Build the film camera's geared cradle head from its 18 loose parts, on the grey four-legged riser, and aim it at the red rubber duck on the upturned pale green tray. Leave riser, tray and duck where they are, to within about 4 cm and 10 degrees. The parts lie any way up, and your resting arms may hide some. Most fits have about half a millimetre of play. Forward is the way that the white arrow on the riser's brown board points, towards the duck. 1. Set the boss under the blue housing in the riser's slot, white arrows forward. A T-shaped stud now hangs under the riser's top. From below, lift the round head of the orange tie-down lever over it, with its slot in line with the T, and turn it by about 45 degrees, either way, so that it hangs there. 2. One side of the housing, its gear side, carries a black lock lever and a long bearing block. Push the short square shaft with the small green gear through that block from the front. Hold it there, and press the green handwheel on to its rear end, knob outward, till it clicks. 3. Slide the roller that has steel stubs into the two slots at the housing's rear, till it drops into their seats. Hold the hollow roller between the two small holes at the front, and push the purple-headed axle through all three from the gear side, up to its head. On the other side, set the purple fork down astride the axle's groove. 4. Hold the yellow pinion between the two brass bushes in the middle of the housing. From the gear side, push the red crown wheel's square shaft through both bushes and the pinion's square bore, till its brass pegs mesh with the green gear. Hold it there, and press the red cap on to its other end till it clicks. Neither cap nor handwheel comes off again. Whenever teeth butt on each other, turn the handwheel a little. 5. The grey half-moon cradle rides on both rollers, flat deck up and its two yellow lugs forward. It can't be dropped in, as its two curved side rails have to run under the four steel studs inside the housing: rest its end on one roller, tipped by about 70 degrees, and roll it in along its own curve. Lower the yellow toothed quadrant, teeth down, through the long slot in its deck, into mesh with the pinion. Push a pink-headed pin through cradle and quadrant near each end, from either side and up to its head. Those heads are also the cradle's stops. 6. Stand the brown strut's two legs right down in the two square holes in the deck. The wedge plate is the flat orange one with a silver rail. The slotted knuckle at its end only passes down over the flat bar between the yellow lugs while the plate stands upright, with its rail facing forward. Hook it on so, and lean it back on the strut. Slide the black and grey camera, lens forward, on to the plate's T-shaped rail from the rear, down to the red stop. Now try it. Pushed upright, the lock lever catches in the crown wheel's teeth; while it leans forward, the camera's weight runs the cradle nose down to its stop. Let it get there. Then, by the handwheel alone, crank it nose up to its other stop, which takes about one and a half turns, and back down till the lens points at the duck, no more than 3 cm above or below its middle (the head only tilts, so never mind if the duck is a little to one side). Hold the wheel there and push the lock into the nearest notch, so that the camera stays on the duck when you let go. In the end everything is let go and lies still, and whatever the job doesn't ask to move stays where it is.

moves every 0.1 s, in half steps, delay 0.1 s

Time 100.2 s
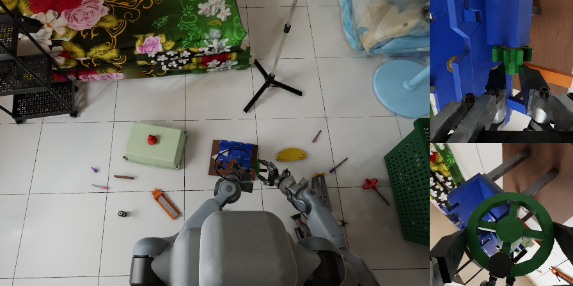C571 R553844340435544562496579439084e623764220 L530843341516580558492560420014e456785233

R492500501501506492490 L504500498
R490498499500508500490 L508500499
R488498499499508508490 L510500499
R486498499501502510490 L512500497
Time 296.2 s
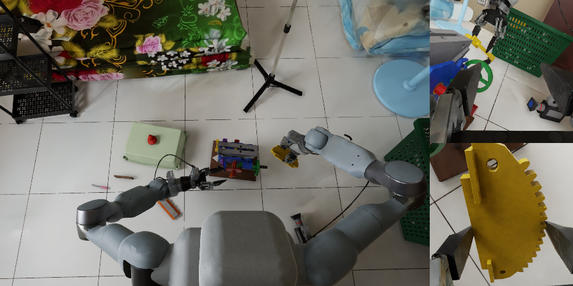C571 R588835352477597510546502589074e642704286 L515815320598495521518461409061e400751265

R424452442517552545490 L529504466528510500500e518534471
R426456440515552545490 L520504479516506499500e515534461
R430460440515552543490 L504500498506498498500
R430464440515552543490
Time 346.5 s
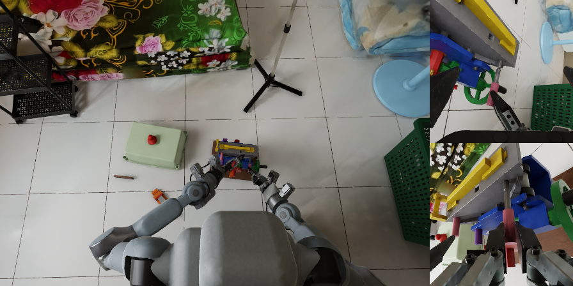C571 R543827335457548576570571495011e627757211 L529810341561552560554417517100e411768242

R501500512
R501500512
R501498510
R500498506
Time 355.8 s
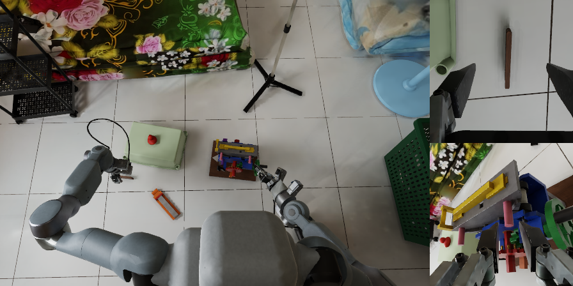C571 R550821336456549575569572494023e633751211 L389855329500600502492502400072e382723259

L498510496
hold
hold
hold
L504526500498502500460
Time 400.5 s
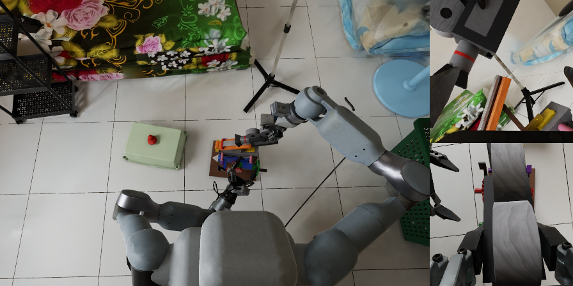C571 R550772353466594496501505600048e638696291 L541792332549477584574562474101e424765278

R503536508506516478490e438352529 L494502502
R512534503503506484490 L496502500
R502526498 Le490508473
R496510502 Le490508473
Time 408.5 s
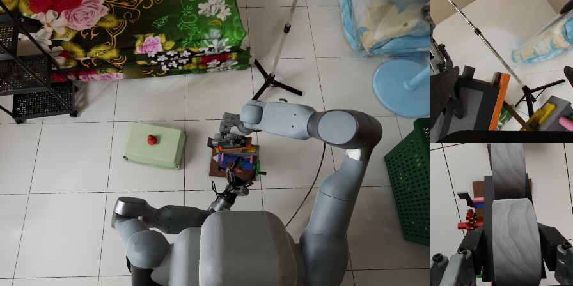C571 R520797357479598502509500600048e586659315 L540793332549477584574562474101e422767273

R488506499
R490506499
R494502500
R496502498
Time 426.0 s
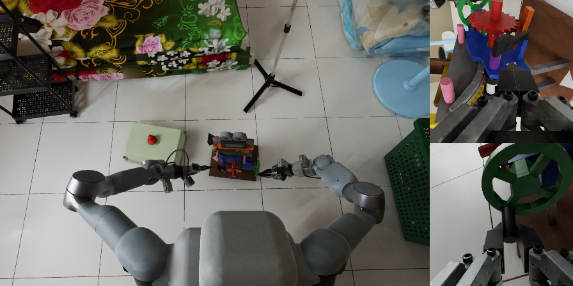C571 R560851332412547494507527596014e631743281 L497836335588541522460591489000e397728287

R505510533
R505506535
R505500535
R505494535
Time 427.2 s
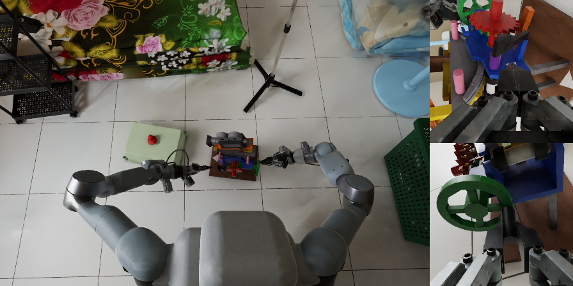C571 R561846346412547494508527596014e625745286 L497836335588541522460591489000e397728287

R500466498
R499468492
R499472488
R497476486
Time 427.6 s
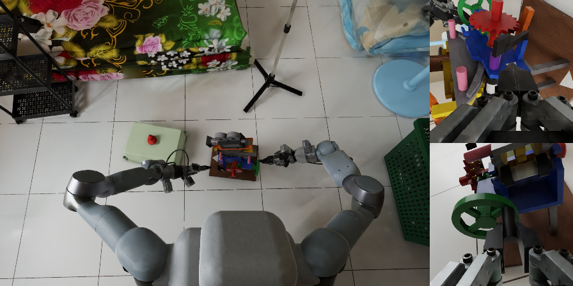C571 R561840345412547495508527596014e630740284 L497836335588541522460591489000e397728287

R497482488
R499488490
R498492494
R500496498
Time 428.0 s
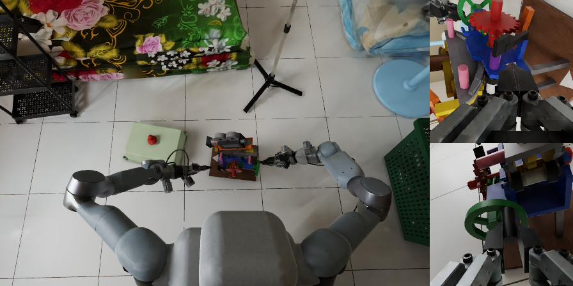C571 R561837343412547494508527596014e633737282 L497836335588541522460591489000e397728287

hold
hold
hold
L512500497
L524500496
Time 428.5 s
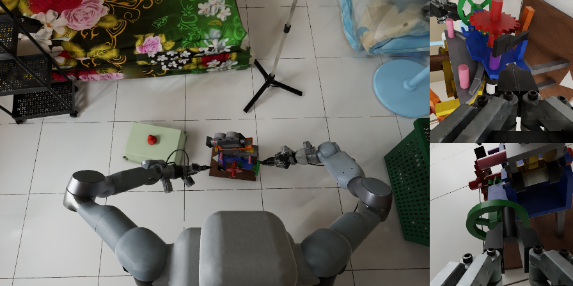C571 R561837343412547494508527596014e634737282 L498837336588542523460591489000e398728287

L535496493
L537496493
L535496495
L535496495
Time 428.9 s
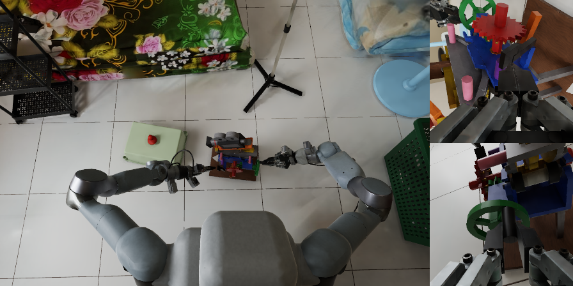C571 R561837343412547494508527596014e634737282 L504836335588542522460591489000e399729288

L530496496
L531494494
L523494494
L519494493
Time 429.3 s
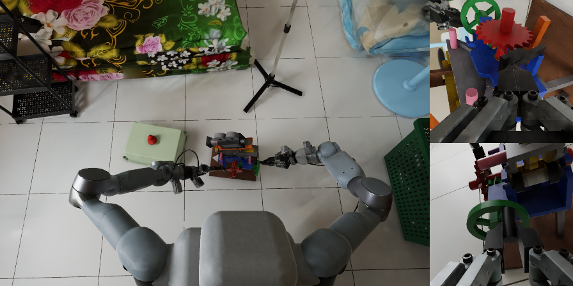C571 R561837343412547494508527596014e634737282 L508836335588542523459591490000e400730289

L521496494
L518496495
L518496495
L516496495
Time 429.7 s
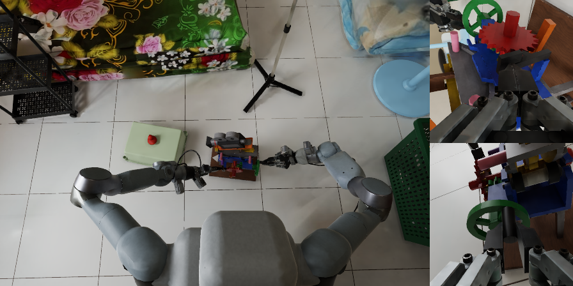C571 R561837343412547494508527596014e634737282 L510836334588542523459591490000e401730290

L518494495
L516494495
L512496495
L508496495
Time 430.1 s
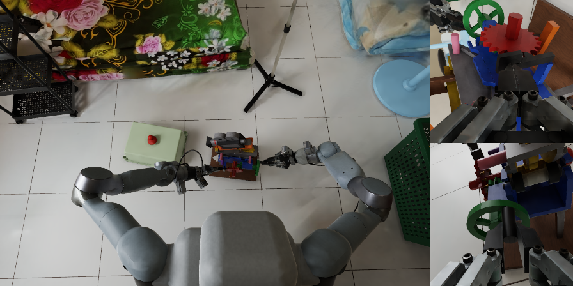C571 R561837343412547494508527596014e634737282 L512836334588542523459591489000e401731290

L506496494
L506496496
L506496496
L506496496
L506496496
L506496496
L506496496
L506496496
L504498496
L504498496
L504498496
L504498498
L504498498
L504498496
L504498496
L504498498
L504498498
L504498496
R498500500500500500531 L496498498
R498500500500500500531 L490498499
R504498500500500500526 L472496502
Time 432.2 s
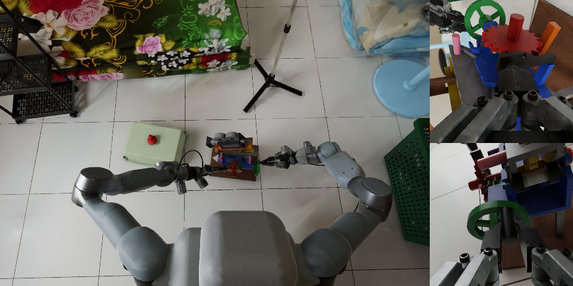C571 R561837343412547494508526596027e634737282 L512836334588541522460591489000e401731290

R508496499500500500509 L454498504
R522488500 L441500511502498504525
R532482500 L443498514502498504525
R532482504 L453494512500498502520
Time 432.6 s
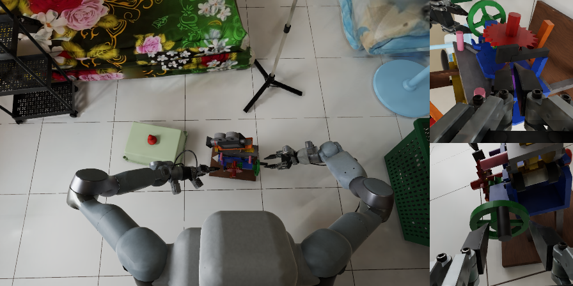C571 R564835343412547494508527596044e635736282 L506834333589540521461591489013e399728288

R520490504 L465500511500498504506
R518492501 L471500510
R518492499 L473496508
R520492502 L473496506
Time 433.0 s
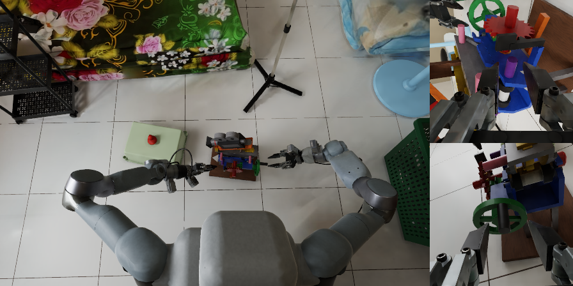C571 R568833343412547494508526596044e636735281 L502832334589541522461591489025e397726287

R516494501 L475498506
R516494501 L476498504
R516494501 L475496506
R516494501 L477498506
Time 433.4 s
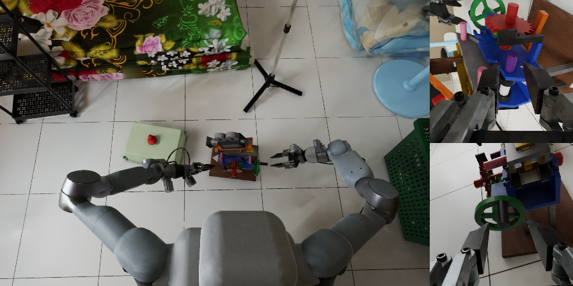C571 R570832343412547494508526596044e637734280 L499830335589541521460591489025e395725286

R510496501 L483500507
R506498500 L486504503
L488504503
L486506505
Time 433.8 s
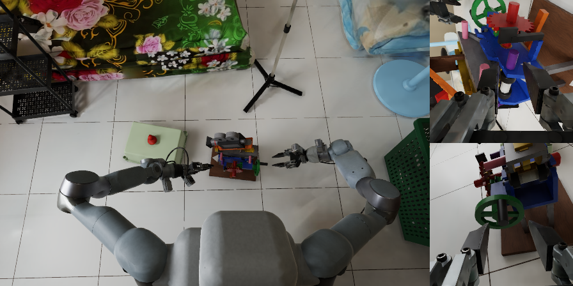C571 R572831343412547494508526596044e637733280 L498830335589541521461591489025e394724285

L488506505
L486506505
L486506505
L486506505
L486506505
L486506505
L490504505
L494502504
L496502502
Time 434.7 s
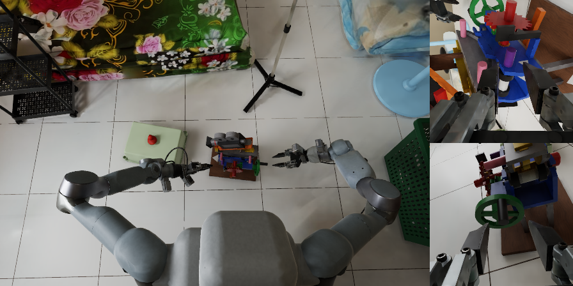C571 R572831343412547494508526596044e637733280 L497830335588542522460591489025e394723285

hold
hold
hold
hold
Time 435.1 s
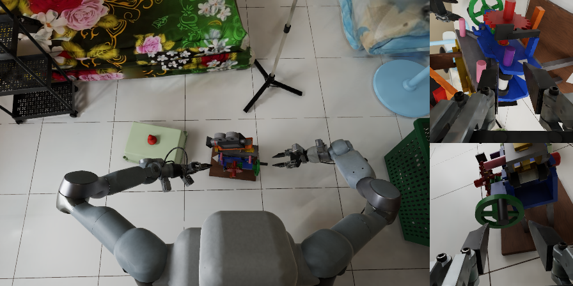C571 R572831343412547494508526596044e637733280 L497830335588542522460591489025e394723285

hold
hold
hold
hold
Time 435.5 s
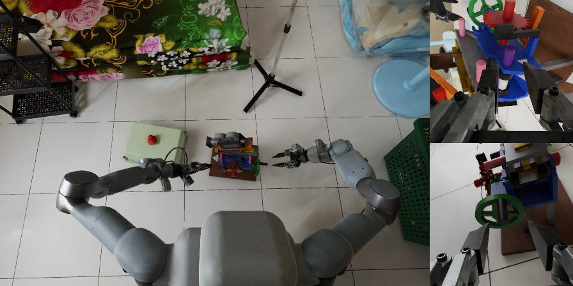C571 R572831343412547494508526596044e637733280 L497830335588542522460591489025e394723285

hold
hold
hold
hold
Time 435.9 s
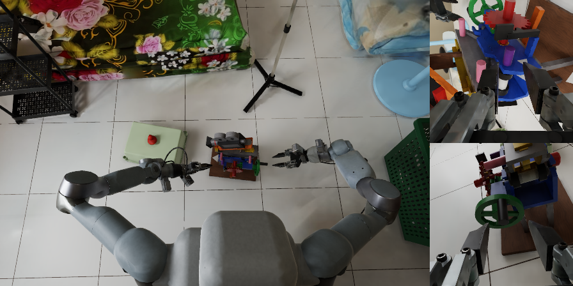C571 R572831343412547494508526596044e637733280 L497830335588542522460591489025e394723285

done
